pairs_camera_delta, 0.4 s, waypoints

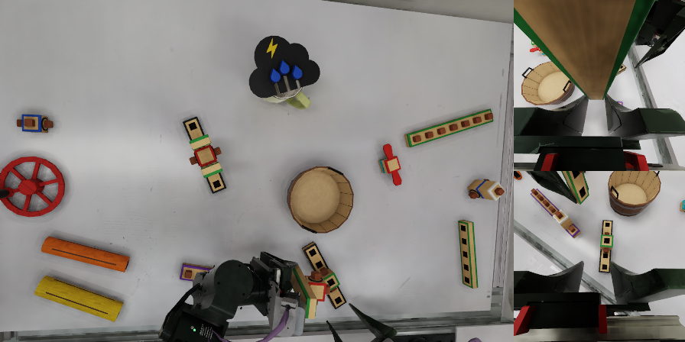R 177 304 678, -58 -73 37, 81 -57 14, 56. L 68 199 630, 90 7 42, -10 99 5, 31. Camera 702, 16 5 -98

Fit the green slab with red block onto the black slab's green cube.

R: position x=+3 y=-30 z=+6 rotation rx=+4.1 ry=-0.6 rz=+5.8 grip=+1 | L: grip=-11
